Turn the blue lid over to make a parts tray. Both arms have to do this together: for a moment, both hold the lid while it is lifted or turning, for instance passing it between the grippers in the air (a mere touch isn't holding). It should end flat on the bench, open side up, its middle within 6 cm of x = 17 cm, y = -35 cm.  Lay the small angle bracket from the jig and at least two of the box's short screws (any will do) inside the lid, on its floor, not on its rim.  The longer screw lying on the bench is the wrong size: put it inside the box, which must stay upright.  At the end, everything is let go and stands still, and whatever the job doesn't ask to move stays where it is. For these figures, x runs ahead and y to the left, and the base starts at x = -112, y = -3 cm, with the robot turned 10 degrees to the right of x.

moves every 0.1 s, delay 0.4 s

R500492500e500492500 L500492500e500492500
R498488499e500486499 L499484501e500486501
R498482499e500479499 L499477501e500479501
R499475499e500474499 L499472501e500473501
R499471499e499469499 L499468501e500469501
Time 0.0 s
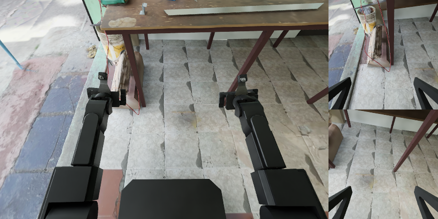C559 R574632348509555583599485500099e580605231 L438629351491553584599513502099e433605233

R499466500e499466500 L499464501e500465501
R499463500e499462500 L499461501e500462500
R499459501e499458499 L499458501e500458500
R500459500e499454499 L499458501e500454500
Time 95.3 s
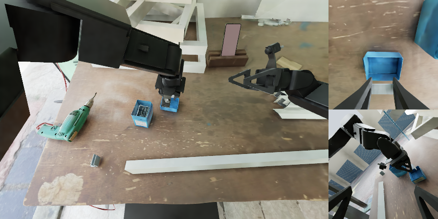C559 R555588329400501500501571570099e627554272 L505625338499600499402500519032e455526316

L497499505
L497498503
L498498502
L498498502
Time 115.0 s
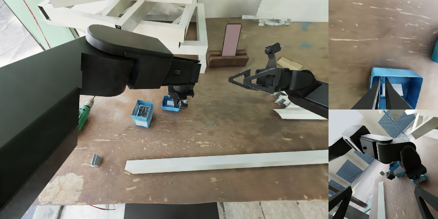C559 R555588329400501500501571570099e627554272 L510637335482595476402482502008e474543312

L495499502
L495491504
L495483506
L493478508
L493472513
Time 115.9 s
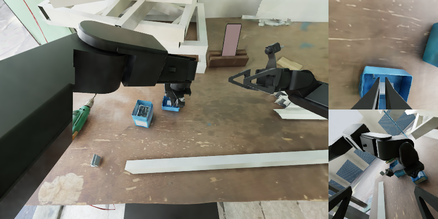C559 R555588329400501500501571570099e627554272 L506633336482595475402482500008e469539313

L466467475508504496500
L473479474507505496500
L483486477505505497500
L483489480505504497500
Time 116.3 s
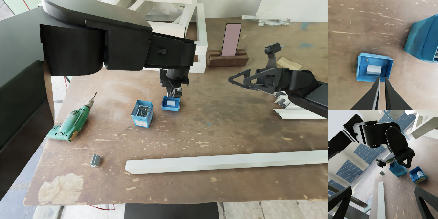C559 R555588328400501500501571570099e627554272 L499617336483597484402483496008e457531315

L482493482505503498500
L482497482503502498500
L487497485502502498500
L490496488502502498500
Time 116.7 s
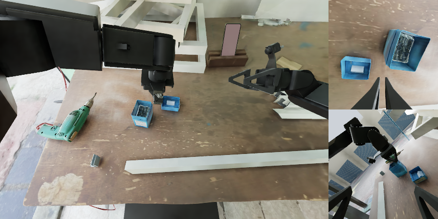C559 R555588329400501500501571570099e627554272 L489611330486599495401486497008e437529314

L491497492502502499500
L494501493e493497498
L496504496e496498499
L495503498502501500500
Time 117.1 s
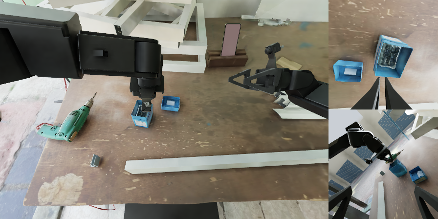C559 R555588329400501500501571570099e627554272 L482610325488599499401488498008e429531311

L494504499
L494507495
L496505496
L498502498e499495500
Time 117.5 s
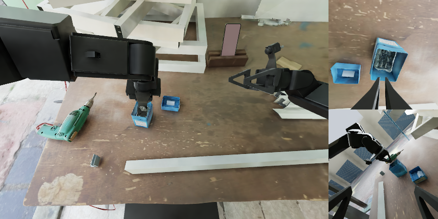C559 R555588329400501500501571570099e627554272 L481610323488599501401488498008e426531310

Le500494501
L497498502
L499496503
L500496503
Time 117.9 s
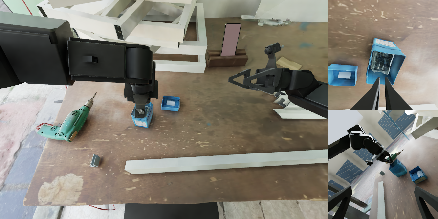C559 R555588329400501500501571570099e627554272 L479613322488599502401488497008e425533310

L499496504
L499496504
L499496504
L499496504
L499496504
L499496503
L499498502
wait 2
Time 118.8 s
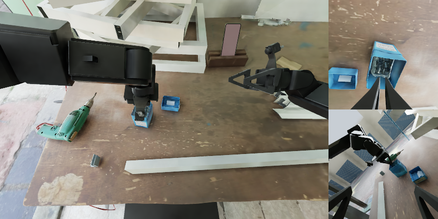C559 R555588329400501500501571570099e627554272 L479614321488599500401488498008e425533310

L496506502
L493513505500502501500
L492517503
L492516502
L497514500
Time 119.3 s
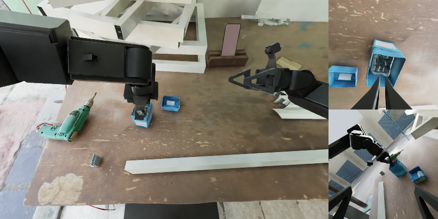C559 R555588329400501500501571570099e627554272 L479613322488599501401489499008e425532310

L497511498
L497513495
L498514495e503503501
L498515495e504503501
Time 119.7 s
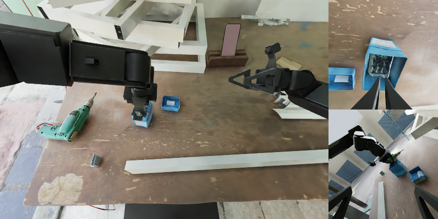C559 R555588329400501500501571570099e627554272 L477617324488599503401488501008e425532310

L497512498
L501510500
L502508498
L502507495
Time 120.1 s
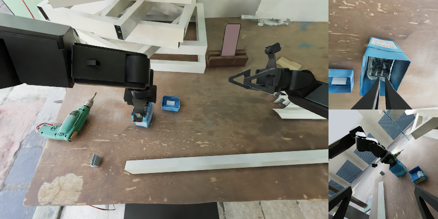C559 R555588329400501500501571570099e627554272 L477621324488599503401488500008e425533310

L502507494
L503507494
L503507494
L503507494
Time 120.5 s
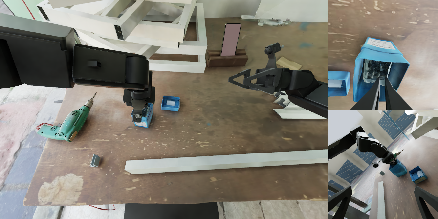C559 R555588329400501500501571570099e627554272 L476622325487599503401487500008e425533310

L503507495
L503507495
L501504496
L501503497
L502503497
L502503497
L502503497
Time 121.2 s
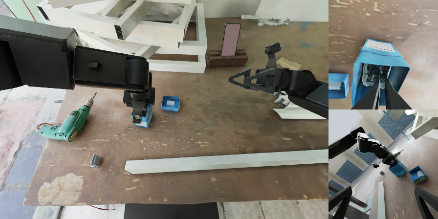C559 R555588329400501500501571570099e627554272 L475623324487599502401487500008e425534310

L502503497
L501502497
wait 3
L502503499
L503505498
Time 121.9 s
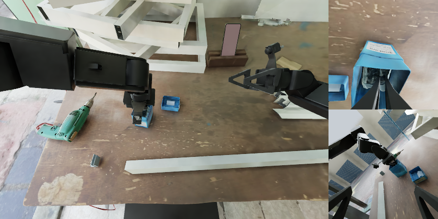C559 R555588329400501500501571570099e627554272 L475624323487599502401487500008e425535310

L503505498
L503502499
L504499500
L504499501
L504499500
L504499501
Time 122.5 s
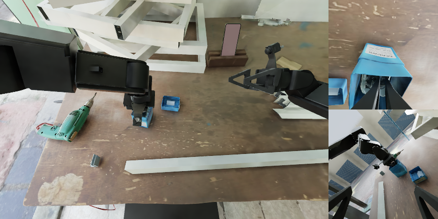C559 R555588329400501500501571570099e627554272 L475625323487599501401487499008e425536309

L504499500
L504499500
L504499500
L504499500
L504499500
L504499500
L504499500
L503499500
L502499500
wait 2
L500502500
L500504500
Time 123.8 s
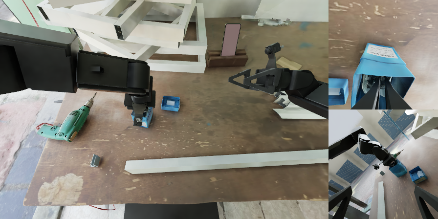C559 R555588329400501500501571570099e627554272 L476625323487599501401487500008e426536309

L499506500
L499507500
L499504500
L498503499
L499502499500499500492
L499502499500500500492
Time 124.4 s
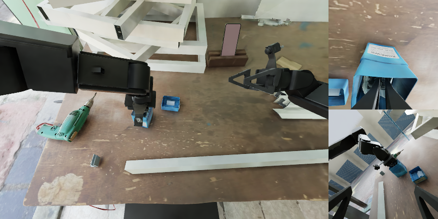C559 R555588329400501500501571570099e627554272 L476626323488599502401488500008e426537309

L499502498
L498502498
L499501499
L499501499
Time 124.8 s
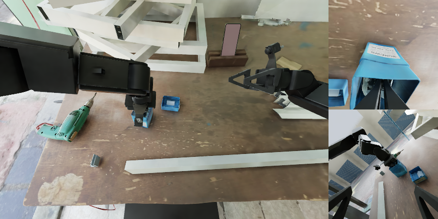C559 R555588329400501500501571570099e627554272 L476627323488599502401488500004e426537309

L499502498
L499501499
L499501498
L499501499
L499501499
L499502498
L499502499
L499502498
L499501498
L499501498
L499502499
L499502498
L500494498
L501487498
L503472499
L506460499
L513453509501499499496
L517456512500496499496
L527478516498494500496e528478511
L533496520496492500496e541487512
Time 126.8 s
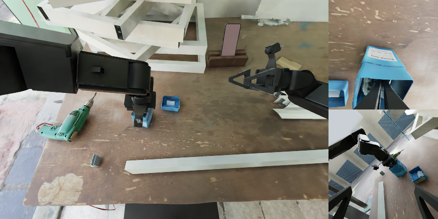C559 R555588329400501500501571570099e627554272 L477621321486599500401486499004e427534310

L526503529499491503496
L521509525497489503496
L520516521495488503496
L520518520496489503496
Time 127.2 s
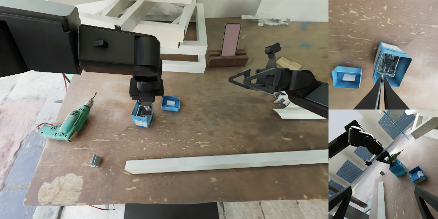C559 R554588329400501500501571570099e627554272 L485612323487599494401487494004e433528313

L519523516495490503496e546504501
L519525515494489503496e551505498
L516522521497490505496
L509513516499493503496
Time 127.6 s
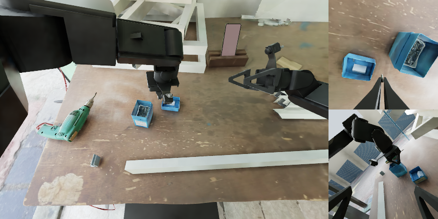C559 R555588329400501500501571570099e627554272 L495616332485598488403483482004e450528316

L502515510500494504496
L502517507498494503496
L503515506499496502496
L501511501
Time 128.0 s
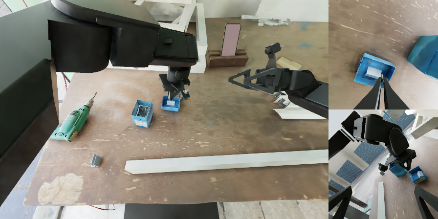C559 R555588329400501500501571570099e627554272 L506625337484596478406479472004e469531315

L495510501
L493512500e494514498
L493513498e493515498
L498511493497497498496
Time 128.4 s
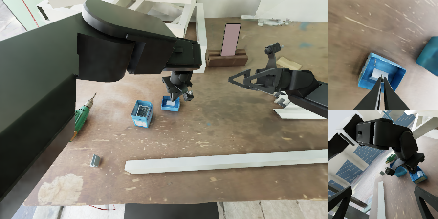C559 R555588329400501500501571570099e627554272 L507630338483596475408476469004e477536313

L496505498
L495504501
L494506501
L494508499
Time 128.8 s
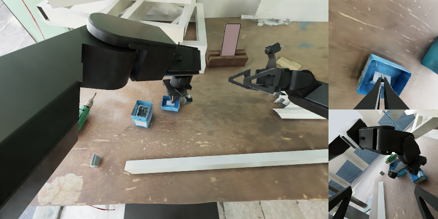C559 R555588329400501500501571570099e627554272 L507634337482596477408476470004e477539312

L494508498
L494504500
L494502501
L495501502
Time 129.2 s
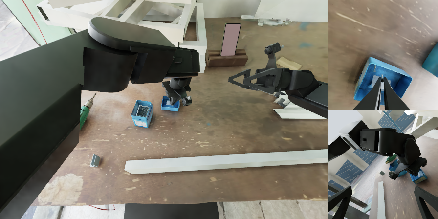C559 R555588329400501500501571570099e627554272 L506636337483596476408476469004e477541312

L495501502
L495501501
L495501501
L496501501
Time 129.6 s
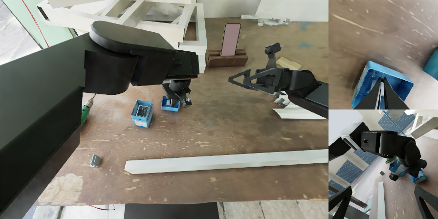C559 R555588329400501500501571570099e627554272 L506637337483595476408476469004e477542312

L496501501
L494501501
L494501501
L495501500
L496500500
L496501500
L497501500
L496501500
L496501500
L496501500499499500514
L495501500499499500506
L494501502
L495501502
L495501502
L495500502
L495501501
L495501501
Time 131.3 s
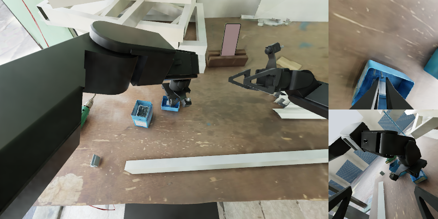C559 R555588329400501500501571570099e627554272 L506637337483595475408476469009e477542312

L495501501
L495493502
L495486504
L498479505
L497475509
L496467511506499496521
L495463509511499493521
L496460504510500490511
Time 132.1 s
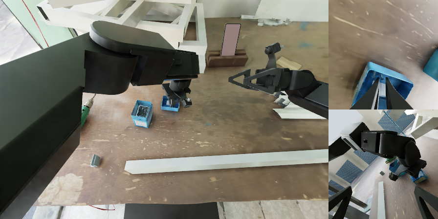C559 R555588329400501500501571570099e627554272 L507636335482595475408475470009e474541312

L500460501509501489500
L504460500510501489500
L503461500510501489500
L502477498505501492500e474497499
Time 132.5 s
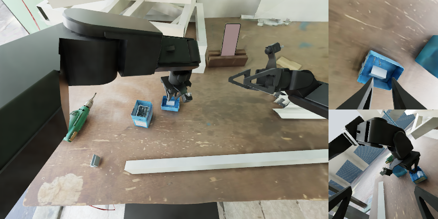C559 R555588329400501500501571570099e627554272 L505624339488598486407484466029e463537314

L499495493500501497500e489497499
L494499501
L496496502
L496497502
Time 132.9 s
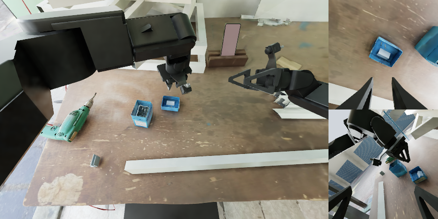C559 R554588329400501500501571570099e627554272 L508610339501600499406501465029e449537315

L496497502
L496496502
L496496502
L496497502
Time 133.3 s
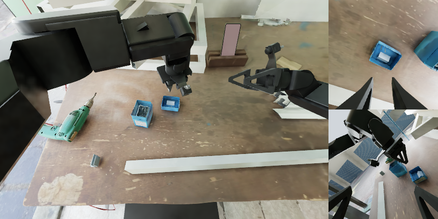C559 R555588329400501500501571570099e627554272 L507611339500600499406500465029e448537315

L496496502
L496496502
L496497502
L496497503
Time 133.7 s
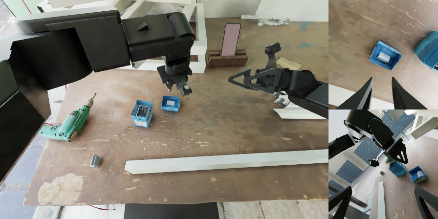C559 R555588329400501500501571570099e627554272 L507611339500600499406500466029e448537315

L496496503
L495496503
L495497502
L495497502
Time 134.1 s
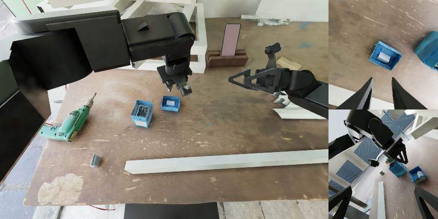C559 R555588329400501500501571570099e627554272 L507611338500600499406500466029e448537315

L496497502
L496497503
L496496503
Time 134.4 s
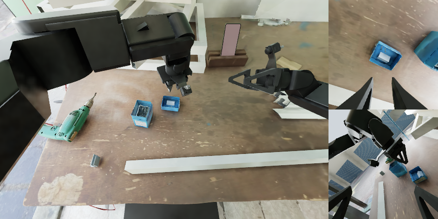C559 R555588329400501500501571570099e627554272 L507611338500600499406500466029e448537315

L495498502
L495499501
L495499501
done
